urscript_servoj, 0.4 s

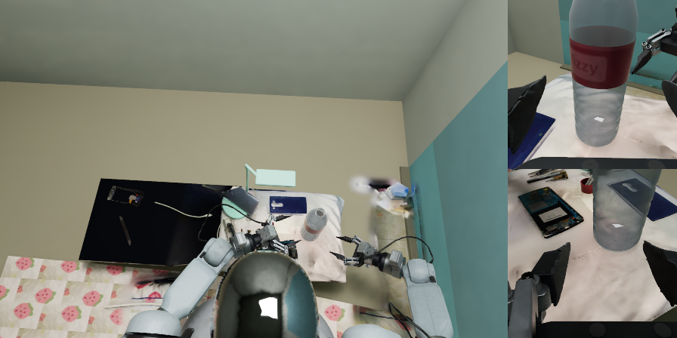R joints -70 44 21 70 26 23 -64, 359 -271 87, 37 84 -41, 91 -41 -1, 61. L joints 61 -71 2 -89 -9 -6 35, 394 -117 162, 40 -90 -18, -91 -40 0, 92. Camera 31 14 1390, 43 3 -90, 6 -100 0
servoj([-1.2152, 0.7605, 0.3635, 1.2266, 0.4545, 0.4095, -1.1137]) # right
rq_move(85) # right
servoj([1.0701, -1.2362, 0.0297, -1.5473, -0.1643, -0.1082, 0.6081]) # left
rq_move(0) # left

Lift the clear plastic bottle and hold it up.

rq_move(87) # right
servoj([1.0057, -1.3267, 0.0732, -1.4713, -0.1208, -0.0877, 0.5772]) # left
